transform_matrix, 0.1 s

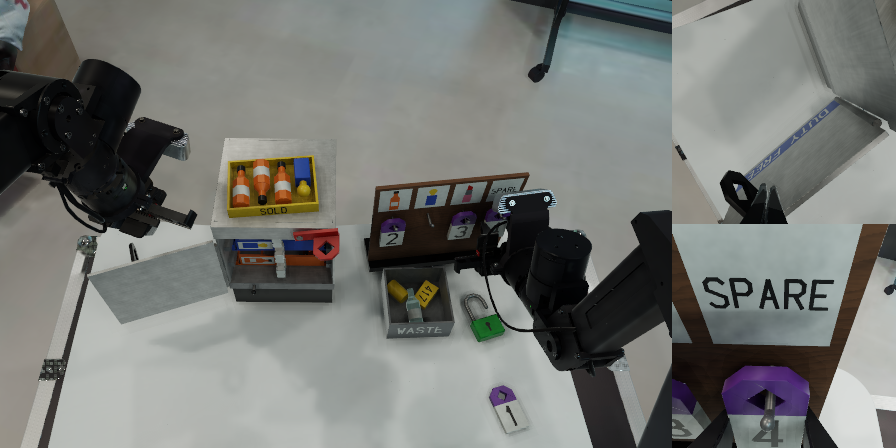R 430 -268 107, 92 8 -39, 9 -100 1, 34. L 369 200 220, 21 -9 -97, -40 -92 0, 0. Camera -28 -5 780, 57 -3 -82, -4 -100 1
right matrix: 0.391 0.094 0.915 0.430 0.043 -0.996 0.084 -0.268 0.919 0.006 -0.393 0.107; gripper: 0.034
left matrix: 0.891 -0.402 0.212 0.369 -0.391 -0.916 -0.092 0.200 0.231 -0.001 -0.973 0.220; gripper: 0.000

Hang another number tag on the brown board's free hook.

right matrix: 0.391 0.094 0.915 0.429 0.043 -0.996 0.084 -0.269 0.919 0.006 -0.393 0.106; gripper: 0.046
left matrix: 0.891 -0.402 0.212 0.369 -0.391 -0.916 -0.091 0.200 0.231 -0.001 -0.973 0.219
